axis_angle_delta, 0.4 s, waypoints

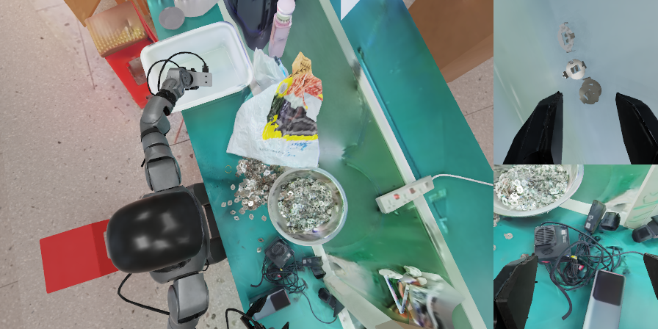R 166 -277 213, 74 32 -59, 40 -92 -1, 80. L 122 541 31, 29 39 -88, -28 -84 -46, 37. Camera 173 9 875, 5 17 -98, 96 -29 0

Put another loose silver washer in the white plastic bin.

right position: 0.0 0.0 0.0
left position: 0.0 0.4 0.4; rotation: 0.74 0.04 0.67 0.8; gripper: 3.8
